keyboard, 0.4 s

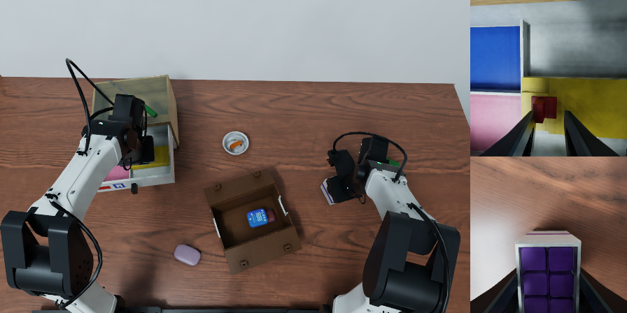R 280 828 324, -11 95 28, 94 1 33, 44. L -265 744 385, -13 94 31, 99 9 14, 27. Camera 879, -1 89 46, 100 1 0

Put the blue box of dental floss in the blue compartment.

R> d1 f2 z32 L> d1 w2 z40
